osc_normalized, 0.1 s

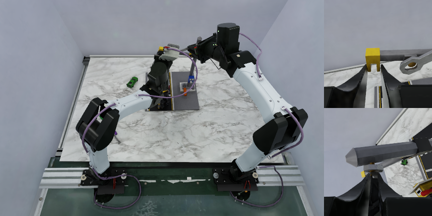R 473 -91 335, 83 38 -42, -27 -38 -88, 9. L 487 42 292, 99 -2 15, 2 -96 -27, 18. Camera -108 40 840, 49 -1 -87, -1 -100 0

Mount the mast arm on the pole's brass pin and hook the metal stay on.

[0.009, -0.005, -0.001, -0.006, -0.042, -0.014, 1.00, 0.000, 0.000, 0.000, 0.000, 0.000, 0.000, 1.00]
